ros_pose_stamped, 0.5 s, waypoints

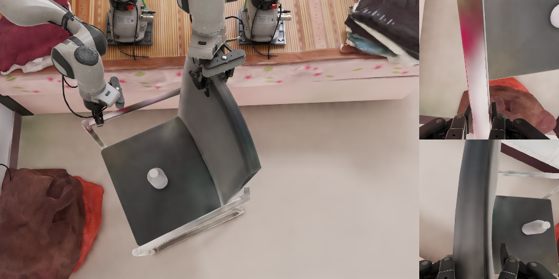R -540 -82 424, -43 -7 -90, -43 89 13, 51. L -547 350 149, -27 15 -95, -92 -34 20, 28. Camera -980 -72 1459, 26 1 -96, 0 -100 -1
right_pose: {position: {x: -0.5399, y: -0.0818, z: 0.4243}, orientation: {x: 0.231, y: -0.947, z: -0.016, w: 0.224}}
right_gripper: {position: 0.0506}
left_pose: {position: {x: -0.5468, y: 0.3501, z: 0.1491}, orientation: {x: 0.803, y: -0.576, z: -0.155, w: 0.016}}
left_gripper: {position: 0.0281}

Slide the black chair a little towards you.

right_pose: {position: {x: -0.5929, y: -0.1285, z: 0.4317}, orientation: {x: 0.123, y: -0.960, z: -0.036, w: 0.248}}
right_gripper: {position: 0.0115}
left_pose: {position: {x: -0.4756, y: 0.2879, z: 0.1606}, orientation: {x: 0.739, y: -0.661, z: -0.128, w: 0.025}}
left_gripper: {position: 0.0000}
